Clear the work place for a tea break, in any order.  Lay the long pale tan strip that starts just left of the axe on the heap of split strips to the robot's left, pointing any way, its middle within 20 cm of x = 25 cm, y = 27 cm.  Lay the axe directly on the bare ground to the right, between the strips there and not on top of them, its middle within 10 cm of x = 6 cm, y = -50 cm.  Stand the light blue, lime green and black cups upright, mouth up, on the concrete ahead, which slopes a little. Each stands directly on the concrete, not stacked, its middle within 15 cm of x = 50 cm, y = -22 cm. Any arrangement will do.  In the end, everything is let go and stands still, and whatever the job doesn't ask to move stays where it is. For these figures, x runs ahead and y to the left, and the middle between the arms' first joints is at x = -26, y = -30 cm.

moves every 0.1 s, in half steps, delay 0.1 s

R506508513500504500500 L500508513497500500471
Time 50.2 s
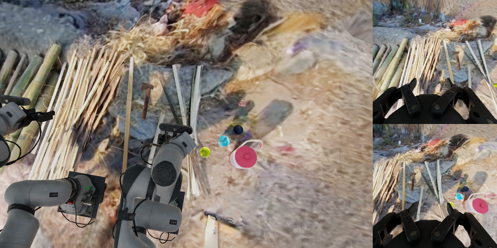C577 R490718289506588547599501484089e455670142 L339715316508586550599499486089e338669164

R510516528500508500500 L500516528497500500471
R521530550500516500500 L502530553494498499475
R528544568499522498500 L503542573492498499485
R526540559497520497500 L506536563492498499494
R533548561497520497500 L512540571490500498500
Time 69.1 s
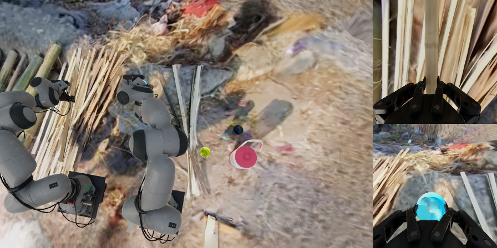C577 R426802389506582557600494497072e475683274 L285846377501600504600500496033e312697297

R435504559500480503490 L492512506
R435506562500480503490 L492512506
R427506569500476503490 L492512506
R439504561500482503490 L492512506
R437510562501480502490 L494512505
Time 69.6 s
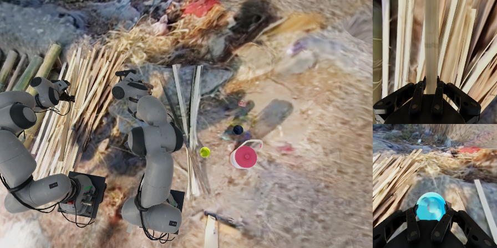C577 R413804397500582557599493510072e470691279 L285846377501600504600500496033e312697298

R436514564501480502490 L495512504
R430518569501478502490 L497512503
R446514560500482503490 L497512500
R452526561500482503490 L497512500
R462534558500482503490 L497512500
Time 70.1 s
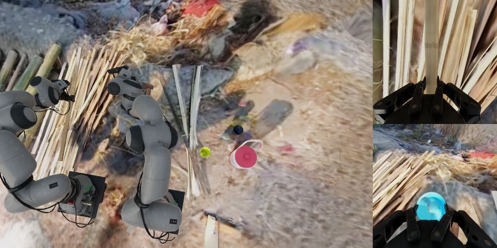C577 R400807404493582557597493522072e464703283 L284846377500600504600500496033e312697298

R468536555501484502490 L497512500
R480540545501490502490 L497512500
R492536538501494502490 L497512500
R503530532 L497512500
R509516529 L497512500
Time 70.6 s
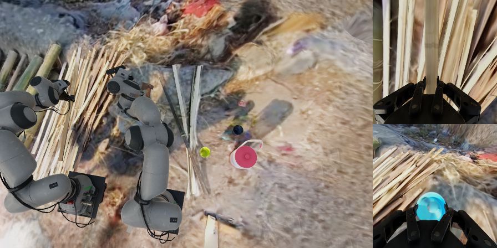C577 R392817408489582556595492530072e459717285 L284846377500600504600500496033e312697298

R512510527 L497512500
R510504525 L497512500
R511504522 L497512500
R511504522 L497512500
R511508522 L497512500
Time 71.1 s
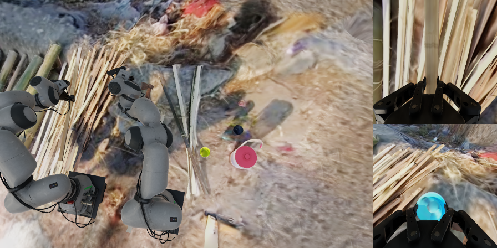C577 R392821409489582556595492530072e458721286 L284846377500600504600500496033e312697298

R511514519 L497512500
R513514518 L497512500
R513514515 L497512500
R514514514 L497512500
R514514514 L497512500
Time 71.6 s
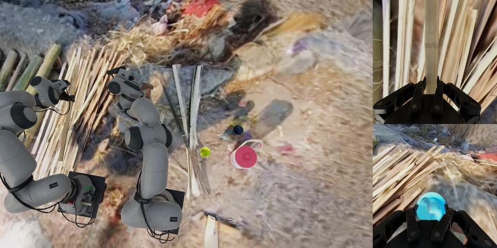C577 R392821410489582556595492530072e457722286 L284846377500600504600500496033e312697298

R514514514 L497512500
R514514514 L497512500
R514514514 L497512500
R514514514 L497512500
R514514514 L497512500
R514514514 L497512500
R514514514 L497512500
R515514511 L497512500
R515514511 L497512500
R515514511 L497512500
R515514511 L497512500
R515514511 L497512500
R515514511 L497512500
R515514511 L497512500
R515514511 L497512500
R515514511 L497512500
R515514511 L497512500
R509508508499498506517 L497512500500498500532
R503502503499498506517 L497512500500498500532
R501498502499498506517 L497512500500498500532
R503490500501498504511 L502512499499498498524
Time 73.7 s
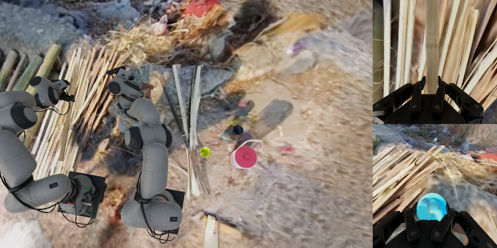C577 R391821410489582556595492531083e457722286 L283847378500600504600500496045e312698298

R507472499 L509498498499498498515
R512458498 L510486497499498498506
R517436489 L510464497
R520416481 L509446495
R548404468500508503500 L509426492
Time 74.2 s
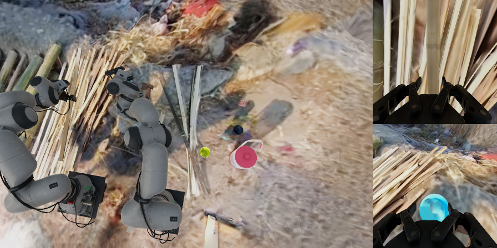C577 R388819409487581557595493532089e457720285 L283847378500600504600501496065e312698298

R576402457498518501500 L509410490
R607420450498524501500 L526410484497498497500
R625438443498526501500 L542418478
R630452441498526501500 L555428475498498494500
R604466447497518503500 L549444472498498494500
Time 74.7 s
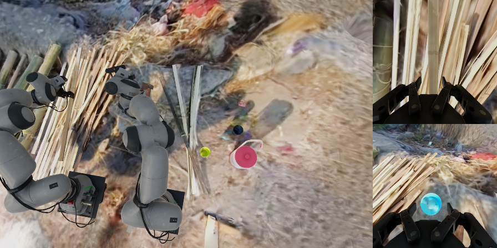C577 R397807405493581558598494521089e461704283 L285838381499600506600501495065e313693296

R600470448497518503500 L556448474498498494500
R598470449497518503500 L562448474498498494500
R604470447500522503500 L572444477498498494500
R588470456500518503500 L562448477
R591470453500518503500 L565448478
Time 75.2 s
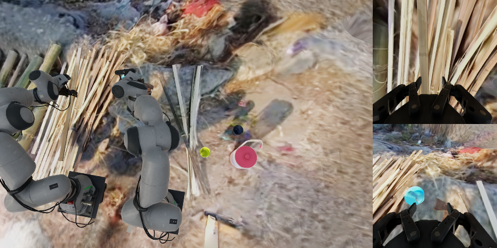C577 R413805399500581558600494508089e466693280 L294833382501600506600500494065e317688295

R594470453500520503500 L567448478
R601472450501522504500 L575448477498498494500
R585474455501516504500 L563452476
R587474454499516506500 L565452475
R590476451499518506500 L565452475498498494500
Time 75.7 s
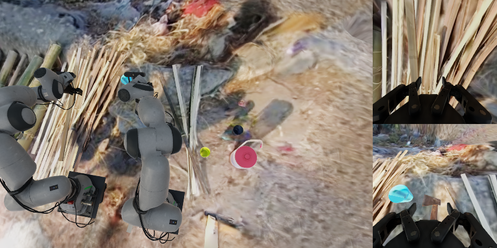C577 R428804394507581558600495495089e469685276 L305829384502600506600499493065e322684295

R597478448499522506500 L573452476498498494500
R579478455498516504500 L560456476499496496500
R581478454498518504500 L563456476499496496500
R583478452499518506500 L566456476499496496500
R591480447501522504500 L573454478499498496500
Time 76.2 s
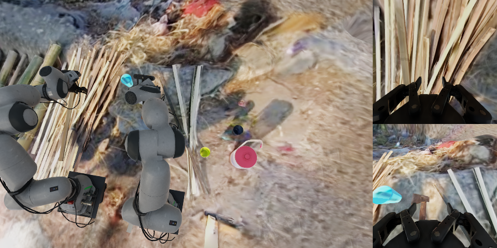C577 R443804389514582556598495482089e472679273 L315826385503600507600498492065e326681294

R577480455501516504500 L562458477499498496500
R577482452499516506500 L562456477501496494500
R580482452499518506500 L565458478499496493500
R589484447499520506500 L570456478499496493500
R574482454499516506500 L559460477499496496500
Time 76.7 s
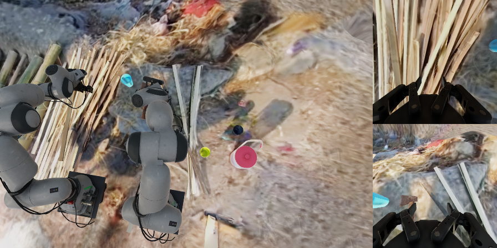C577 R458804383521581554595496470089e474675270 L326823386504600507600497491065e330679294

R574484451499516506500 L562460477
R577484452499518506500 L565460475499498496500
R584486448499522506500 L569458477
R568486454499516506500 L555460475
R570486452501516504500 L558460475499496496500
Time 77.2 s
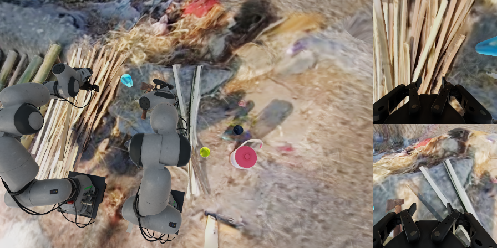C577 R472805377527582551590497458089e477672267 L338820387505600508599496490065e335678293

R574486451501518504500 L562462474498496494500
R583488447499520506500 L570460475498496494500
R568488454499516506500 L556464474498496494500
R570488452499518506500 L559464474
R571490451501518507500 L560464476499498496500
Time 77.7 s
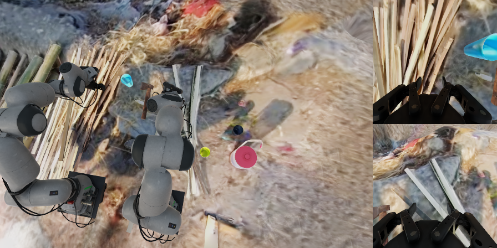C577 R486806372533582547585497447089e480670265 L349818387506599509599495490065e339676293

R580490446501520507500 L568462475
R565490453499516506500 L556464477
R567490452499516506500 L559464477
R568492451501518507500 L560464479499498496500
R576494447501522507500 L564464480498498494500
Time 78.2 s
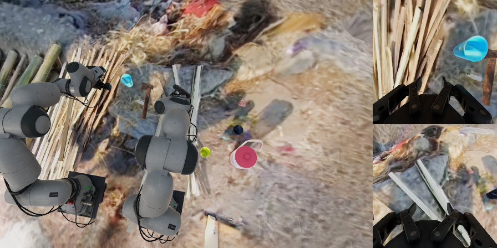C577 R500807365538582543577498437089e483669263 L360816387507599510599494489065e343676292

R560492453501516507500 L551466481498496494500
R563492453501516507500 L554466484499496496500
R566492451501518507500 L558466485
R575494446501520507500 L568466488499498496500
R558494454501516507500 L557468487
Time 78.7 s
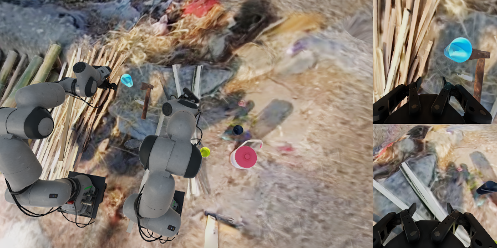C577 R514808359542582538568499427089e487669261 L371815387509599510599493488065e347675292

R560494453501518507500 L557470487
R563496450501518507500 L558472488499496496500
R572498448501522507500 L565474488498496494500
R558498454501518507500 L554476489
R560500453501518507500 L556478490
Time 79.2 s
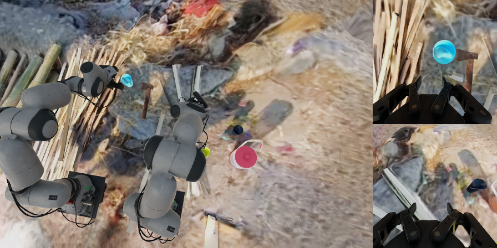C577 R529809352547582533559499419089e490669260 L383813387510599511599492488065e351675291

R561504452499520508500 L560482491499498496500
R569508448500522510500 L569484492
R552508457500518510500 L557488494
R555512457500520510500 L560490494
R558516454500522510500 L560494497497498497500
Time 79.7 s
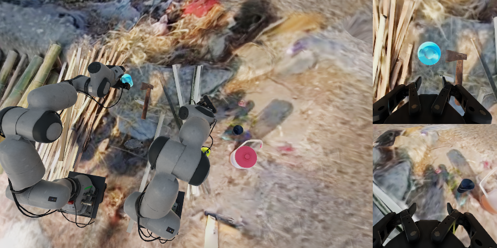C577 R541810346550582528550499413089e493669258 L393812387511599512599491487065e355676291

R567518452500524510500 L566494498
R555516462500518510500 L553494498497498497500
R559518464502518509500 L553496498
R566520466502520509500 L556498498499498496500
R574522464502522509500 L561500499
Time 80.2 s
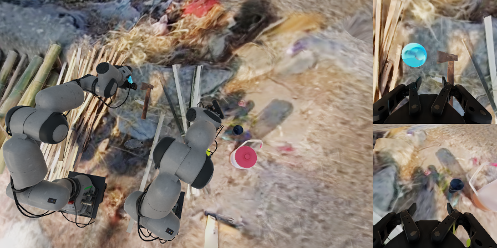C577 R554812337553583520537499407089e497670257 L406812387512598512598489486065e360679291

R561520473502518509500 L551498499
R562522472502518509500 L554502499
R567524471502518509500 L555506501499498496500
R576528466502520509500 L558508501
R562524474502516509500 L547506500
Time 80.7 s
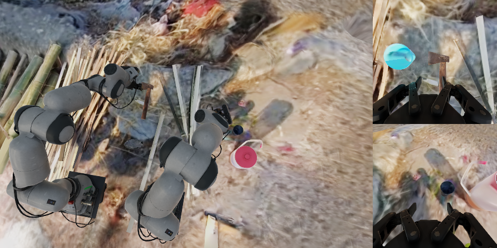C577 R567815329554583513523501403089e502673256 L416815386514598513598488485065e365682292

R565528472502516509500 L545510501
R566528473502516509500 L541514502
R568530472501514507500 L538516505
R555526478501510507500 L529512504
R546526483501508507500 L519512505499498498500
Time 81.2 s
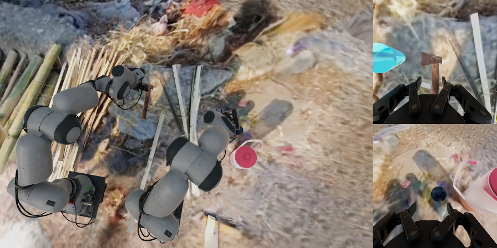C577 R579818323555583507510501401089e507676256 L425819386515598513598487485065e369687293

R539526488501508507500 L512512505
R536524491501506507500 L509510505
R532522492501506507500 L508508504
R529520491501504507500 L508504504
R522516495499502506500 L507498505
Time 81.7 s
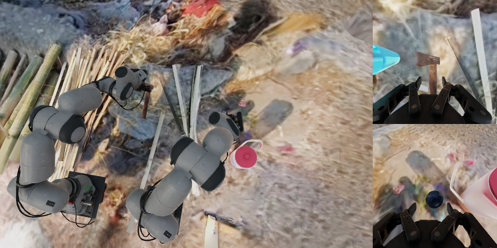C577 R585821320554584504504502400089e510680256 L428823387515598512598486485065e370691295

R517516496 L504496505
R517516496499502506500 L504498505
R517518496499502506500 L503500503
R519520495499504506500 L503502503502498499500
R518518493
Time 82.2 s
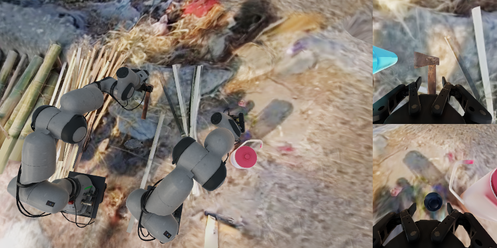C577 R588823319554584502501502400089e511682256 L429825387516598512598486484065e371693295

R515514496 L501494504
R510510497 L501490504
R509508498 L501488504
R507506496 L500488503
R507506496 L500490503
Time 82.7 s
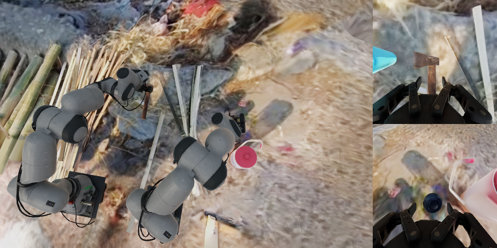C577 R589825319554584502500502400089e512683257 L429826387516598512598486484065e371694295

R507506496 L498490501
R507506496 L498490501
R507506496 L499492498
R506504498 L499492498
R503504500 L499492498
R498502504 L499492498
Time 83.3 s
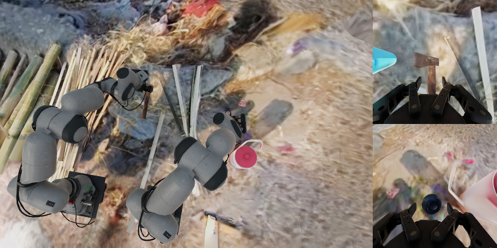C577 R590825318553585501499501400089e513684256 L429826387516598513598486484065e371694295

R495502507 L499492498
R494502505 L499492498
R494502505 L497492497
R494502505 L497492497
R494500505 L497494497
R498514510 L500508497
R502528512 L503522497
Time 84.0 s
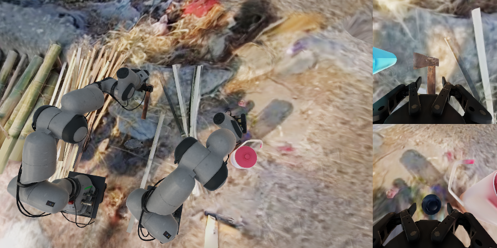C577 R590825318553585501500501400089e513684256 L429825388516598513598486485065e371694295

R506544513 L506538498
R509552514 L508550501
R507544512 L508546504
R509538511 L508544509
R510532509 L507538512
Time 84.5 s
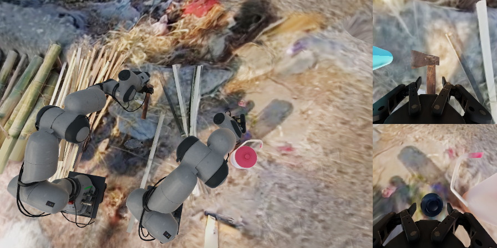C577 R591832319552585500500500400089e515689258 L430831386516598512598486485065e372697296

R511528507 L506534513
R509522505 L506528511
R510520502 L505526509
R510518500 L503524510
R509518498 L502526509
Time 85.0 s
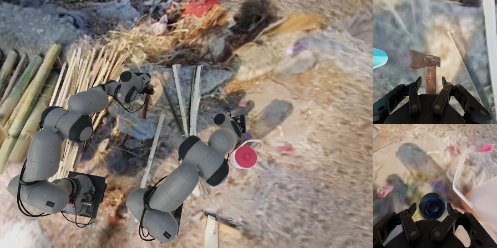C577 R592837319552586500500500400089e516694259 L430836387516598512598486485065e373702297

R509518498 L502526509
R507514499 L502522509
R506508501 L504516507
R504502502 L504510507
L502508506
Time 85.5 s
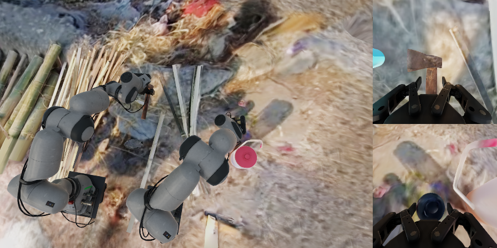C577 R593840318552586500500500400089e517696260 L430838387516598512598486486065e373704298

L502506506
L501506504
L501506504
L501506502
L501506502
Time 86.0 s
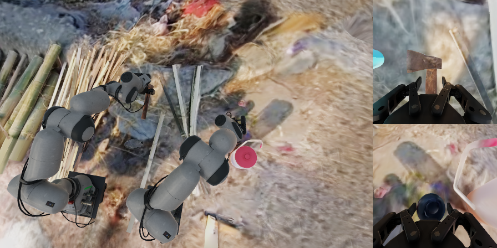C577 R593840319551586501500501400089e517696260 L431839388516598513598486486065e373705298

L501504502
L500504503
L500504503
L498504501
L500506500
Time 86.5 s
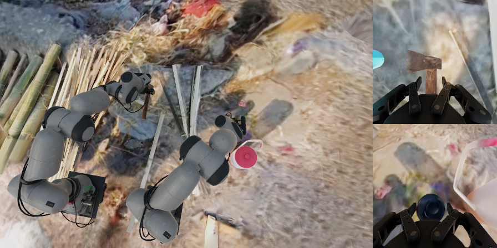C577 R593840319552585502500502400089e517696260 L431839388516598513598486486065e374705298

L500506500
L500504500
hold
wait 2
R499500498500500500460 L501502502500502500460
R499500498500500500460 L501502502500502500460
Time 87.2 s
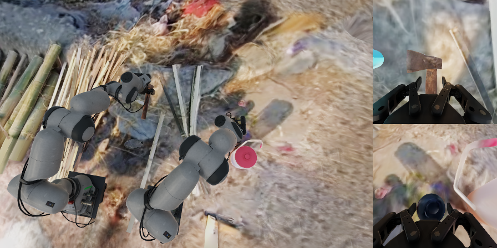C577 R593839319552585502500502400087e517696260 L430839388516598513598486486063e374705298

R499500498500500500460 L501502502500502500460
R499500498500500500460 L500502500500502500460
R499500498500500500460 L500502500500502500460
R499500498500500500460 L500502500500502500468
R499500498500500500460 L500502500500502500469
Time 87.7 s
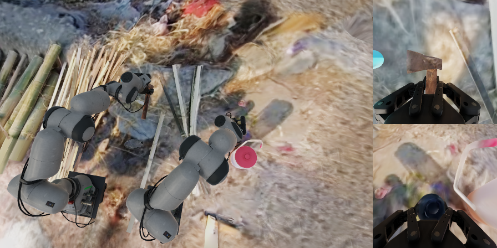C577 R593839319552585502500502400069e517696260 L431839388516598513598486486031e374705298

L500502500500502500469
L500502500500502500469
hold
hold
hold
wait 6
